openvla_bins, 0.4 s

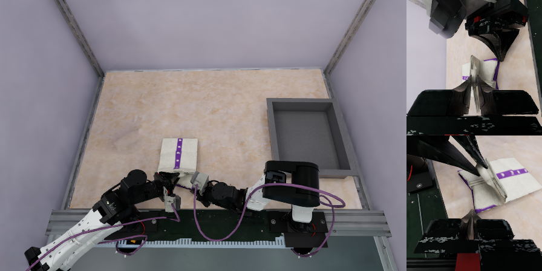R -42 215 948, -84 -16 52, 42 -80 43, 0. L -94 152 903, 85 -17 50, -1 94 33, 12. Camera 947, -3 -50 -87

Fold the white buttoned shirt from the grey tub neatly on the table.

194 92 98 124 116 108 0 127 124 120 117 128 129 114
